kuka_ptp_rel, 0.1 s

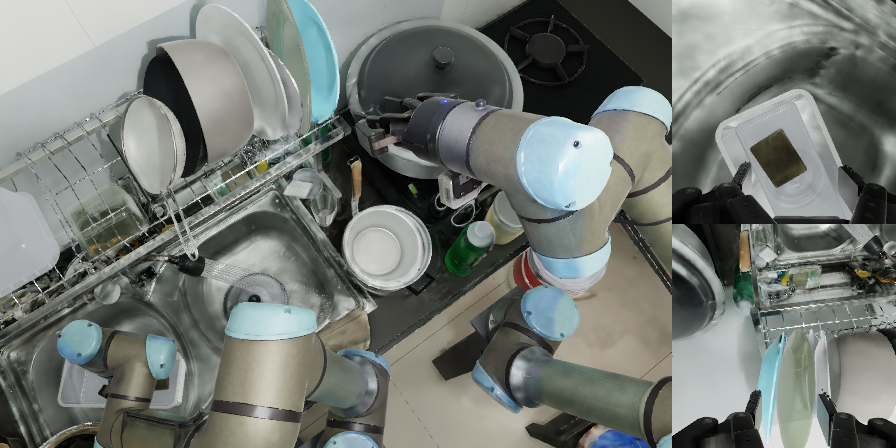R joints 108 -116 84 -108 -100 20, 365 -36 664, 77 8 -63, 2 99 15, 48. L joints -43 -109 -118 -44 96 19, 420 548 20, -9 7 -99, -48 87 11, 72. Camera 75 230 1264, 29 -20 -93, -57 -82 0

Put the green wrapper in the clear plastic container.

R: GRIP(47.6)
L: PTP_REL {A1 -1.16, A2 5.19, A3 -4.09, A4 2.42, A5 2.01, A6 5.87}
L: GRIP(71.9)
